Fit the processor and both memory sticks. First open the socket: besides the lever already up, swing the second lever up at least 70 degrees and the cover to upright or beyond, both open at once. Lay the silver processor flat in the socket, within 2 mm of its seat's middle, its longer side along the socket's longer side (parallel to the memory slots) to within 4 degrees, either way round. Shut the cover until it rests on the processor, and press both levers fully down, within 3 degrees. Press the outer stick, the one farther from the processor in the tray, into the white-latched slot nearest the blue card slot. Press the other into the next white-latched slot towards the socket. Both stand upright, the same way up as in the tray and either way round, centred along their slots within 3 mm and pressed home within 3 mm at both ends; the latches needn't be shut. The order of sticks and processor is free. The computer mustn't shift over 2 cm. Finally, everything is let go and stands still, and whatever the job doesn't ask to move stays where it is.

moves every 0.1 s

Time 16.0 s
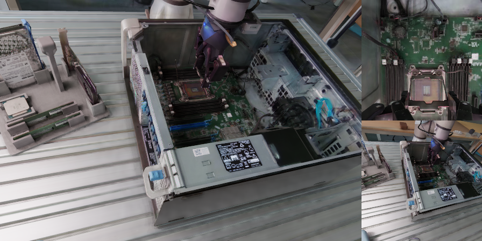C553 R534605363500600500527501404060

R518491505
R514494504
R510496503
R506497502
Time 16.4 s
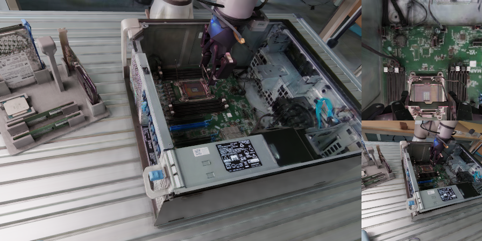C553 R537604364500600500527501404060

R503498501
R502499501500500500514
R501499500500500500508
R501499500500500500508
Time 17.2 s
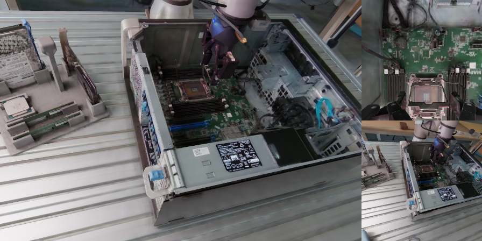C553 R538604364500600501527501404068

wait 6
R494500499
R488499497
R482497495
R477496493
R480493494
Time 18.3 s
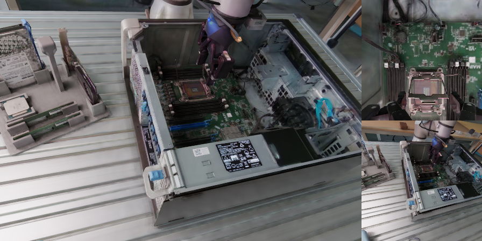C553 R534603363500600500527501404068

R484490495
R489492497500500500460
R494494498500500500460
R497496499500500500460
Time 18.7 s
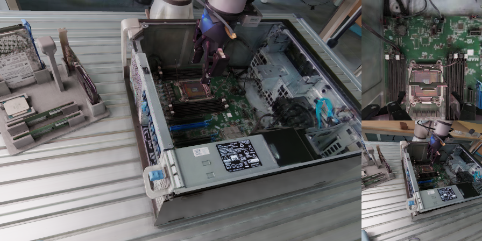C553 R531601362500600500527501404062

R498498499
R499499500500500500465
R499500500500500500480
R500500500500500500493
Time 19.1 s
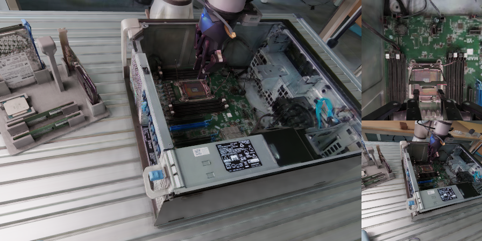C553 R531601362500600500527501404025

R500500500500500500493
hold
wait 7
R505500501
R509500502
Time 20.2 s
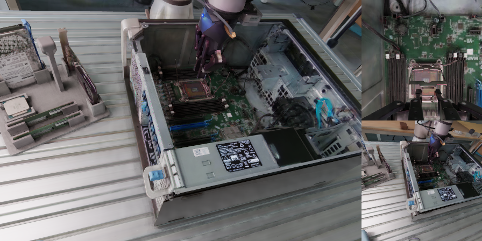C553 R531601362500600500527501404021

R514500504
R518500505
R520500506
R521500506
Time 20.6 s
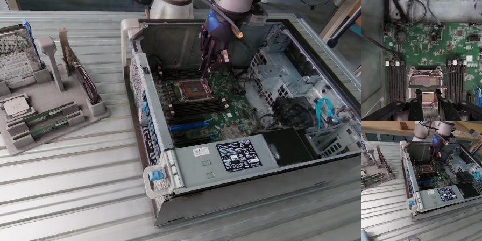C553 R535601363500600500527500404021

R521500506
R520500506
R515500505
R510500503
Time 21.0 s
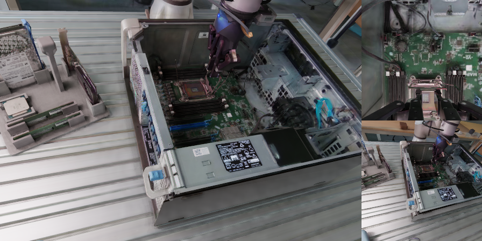C553 R540601364500600500527500404021

R505500502
R502500501
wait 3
R496494498
R492488496
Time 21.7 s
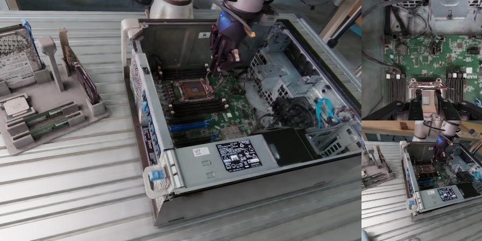C553 R541600364500600501527501404021

R487476493500500500536
R483465490500500500536
R483450488500500500536
R483437486500500500536
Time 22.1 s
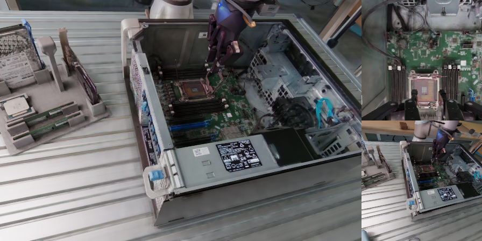C553 R537593362500600501527501404041

R479434484500500500523
R475434483500500499508
R465443482500505499500
R456453481500511500500
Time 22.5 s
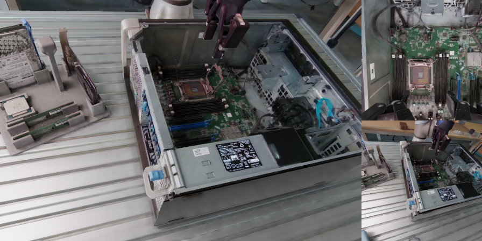C553 R531578358500600501526501403057

R441466480500519500500
R428478478500526500500
R415487476500531500500
R405493475500534500500
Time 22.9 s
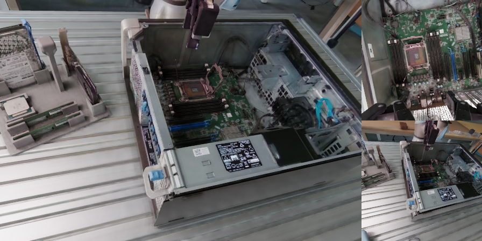C553 R516571353500600501507501400057

R399497474499536500500
R395499474499536500500
R393499473499536500500
R393500473499536500500
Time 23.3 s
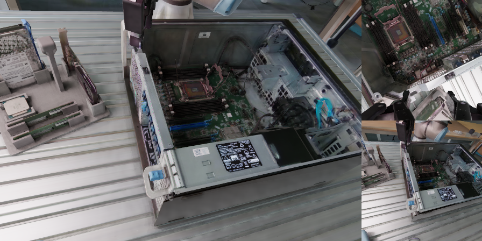C553 R491570346500600501478501403057

R392500473500536500500
R392500473500536500500
R392500474500536500500
R392501474500536501500
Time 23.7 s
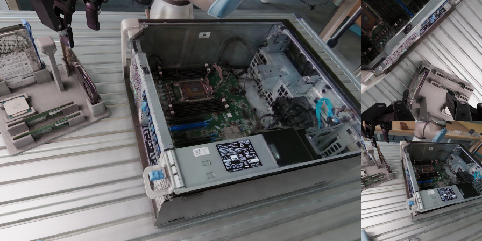C553 R466570339501600501450501414057

R398504476500539501500
R405508478500541501500
R418517482500533500500
R430525485500524500500
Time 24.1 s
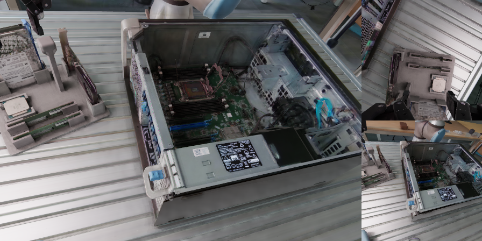C553 R443572334500600501426500433057

R445540490500515500500
R457552493500508500500
R470560497499504500500
R481566500
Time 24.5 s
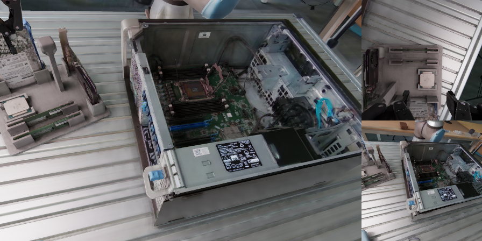C553 R432583331500600500420500440057

R489558502
R494549503
R497533503
R498521502
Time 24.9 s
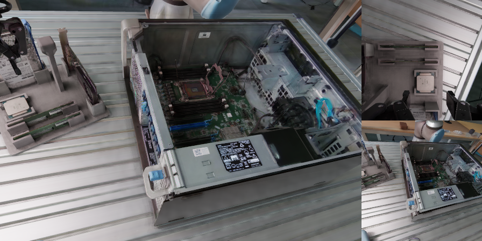C553 R430595332500600500419500441057

R499512502
R499506501
R499504501
R500502501
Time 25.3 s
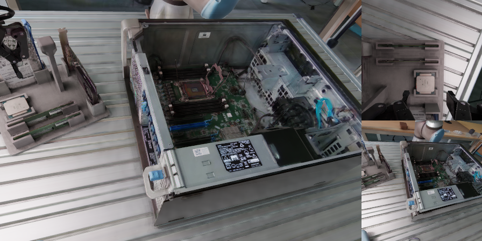C553 R430597332500600500419500441057

hold
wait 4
R499506500
R498513501
R497527503
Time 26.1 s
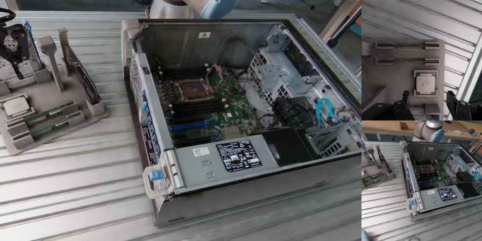C553 R430598332500600500419500441057

R497539505
R497544504
R498546504
R498541502
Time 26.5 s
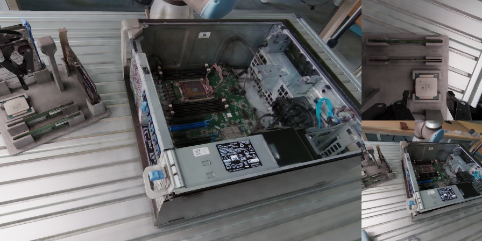C553 R429608333500600500419500441057

R499535502
R499525501
R500516501
R500509500
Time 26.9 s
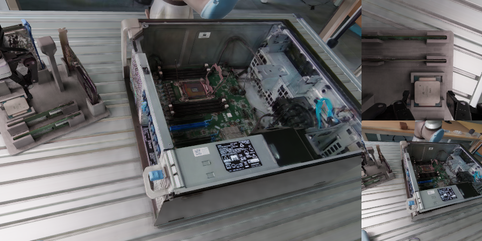C553 R429615334500600500419500441057

R500504500
hold
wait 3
R500504500
R500507500
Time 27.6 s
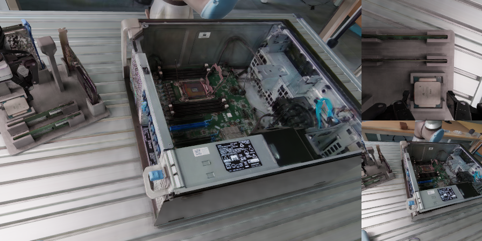C553 R429616334500600500419500441057

R500509500
R501509500
R501508500
R501508500
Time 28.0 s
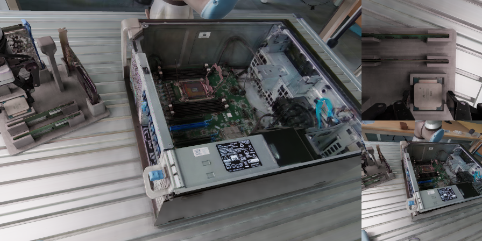C553 R429618334500600500419500441057

R500507500
R500507500
R500505500
R500503500
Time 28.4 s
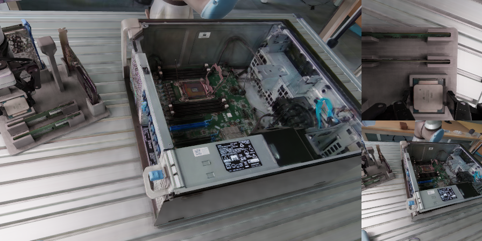C553 R429619334500600500419500441057

hold
hold
hold
hold
R500500500501500500474
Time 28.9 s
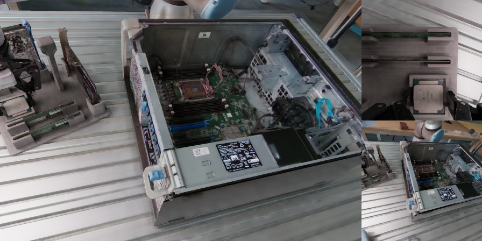C553 R429620334500600500419500441057

R500500500501500500474
R500500500501500500474
hold
R500499499500500500486
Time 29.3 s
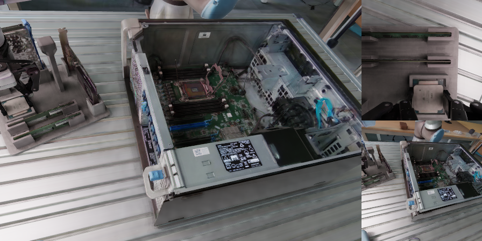C553 R429620334500600501419501441044

R500499499500500500487
R500500499500500500487
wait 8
R500497500
R500494501
R500491501
R500488500
R500481499
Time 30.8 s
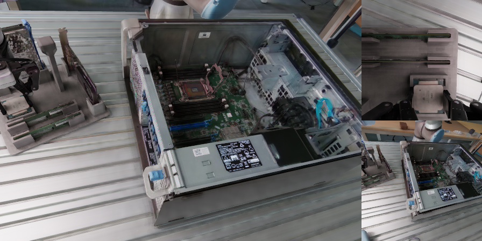C553 R429619334500600501419501441044

R500475499
R501457498
R502441497
R503422496
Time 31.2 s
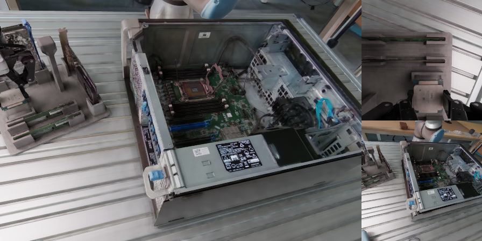C553 R429610333500600501419501441044

R504408495
R507406496
R510408497
R518420500
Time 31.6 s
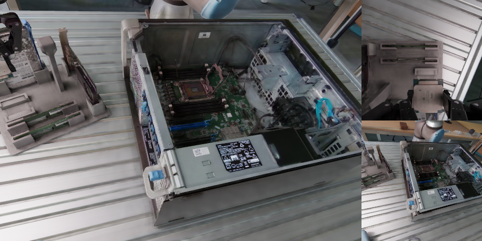C553 R430589332500600501419501441044

R525431503
R538446508499490500490
R548458512499481500490
R565472517499473500490
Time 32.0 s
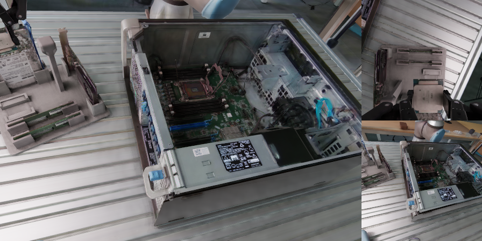C553 R438575333500600500423500436044

R579484522500469500490
R590491525500466500490
R597496528500465500490
R601498529500464500490
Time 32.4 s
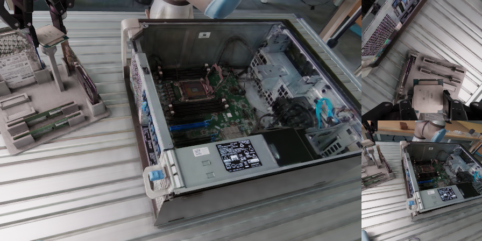C553 R458572339500600500443500418044

R603499530500464500490
R604500530500464500490
R605500531500464500490
R605501531500464500490
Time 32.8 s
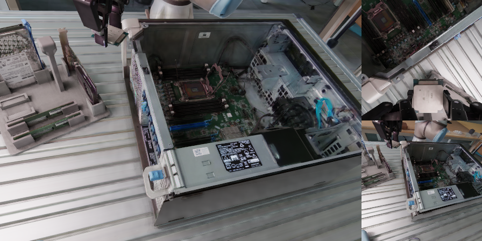C553 R483571346500600500470500404044

R605501531500464500490
R603501531500464500490
R601501531500464500490
R591507529501464500490
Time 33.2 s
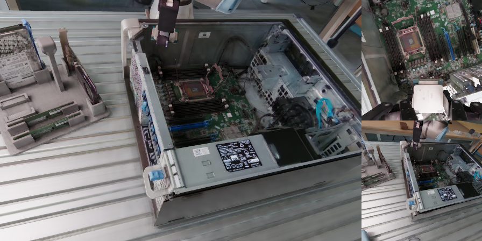C553 R508572352500600500500500400044

R582513526501464500490
R567524523501473500490
R555534520500481500490
R540549516500489500490
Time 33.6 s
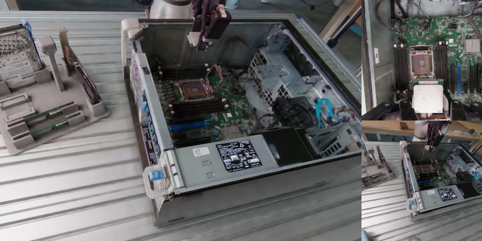C553 R525577358500600501524501403044

R528562514500495500490
R518571511
R510576510
R506570508
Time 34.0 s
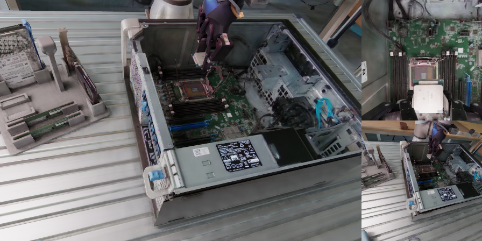C553 R531593361500600501527501404044

R503563506
R502556504
R501551503
R500544502
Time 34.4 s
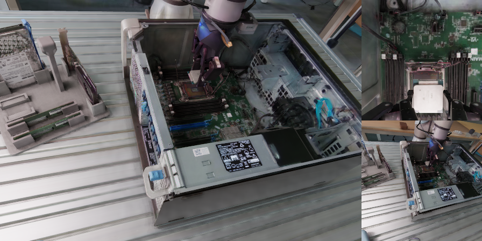C553 R531607362500600501527501404044

R500538502
R500526502
R500517501
R500509501
